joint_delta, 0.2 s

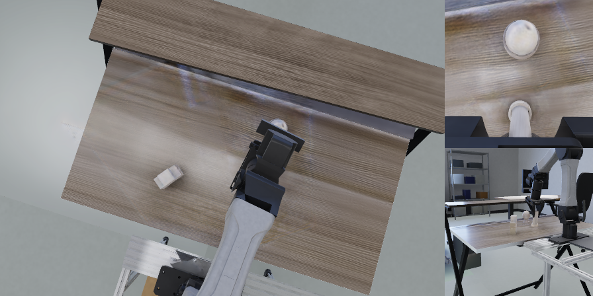R joints -9 92 62 -43 0 1, 297 -48 68, 29 -5 -96, -17 -98 0, 26. Camera 276 18 848, 9 3 -100, 29 -96 0

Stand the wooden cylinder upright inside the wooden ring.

R497553559444496498474
